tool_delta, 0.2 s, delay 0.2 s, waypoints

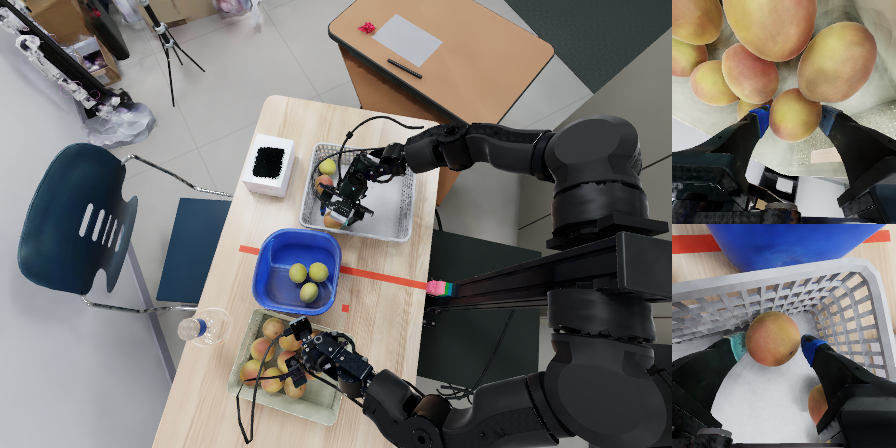R -7 822 269, -40 80 -44, -88 -20 44, 59. L -58 807 -107, -15 96 -24, 87 24 42, 51. Camera 850, 0 95 30, 100 0 0

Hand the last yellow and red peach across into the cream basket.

R504498495501500500459 L500499494500501500512
